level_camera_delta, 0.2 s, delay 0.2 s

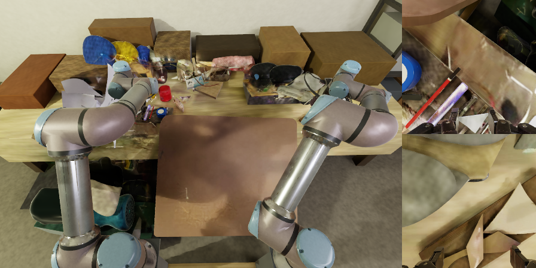R 685 845 858, -1 99 10, 100 1 1, 88. L -396 848 861, 0 100 0, -80 0 -60, 42. Camera 922, -2 78 63, 100 2 0

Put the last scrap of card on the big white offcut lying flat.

R500500500500500500500 L348501427500475500460
